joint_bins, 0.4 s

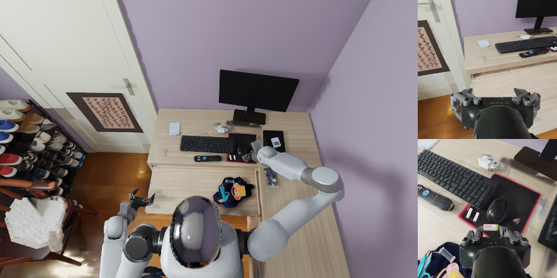R joints 41 39 -107 96 105 -26 7, 568 -249 152, 44 24 -87, 47 -88 -1, 39. L joints 128 -72 -75 -137 -28 31 30, 305 346 202, 80 -20 -57, -25 -97 -2, 102. Camera -100 -45 1422, 53 3 -85, 2 -100 -2

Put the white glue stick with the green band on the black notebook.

132 126 119 106 132 128 116 0 128 128 128 128 128 128 128 255
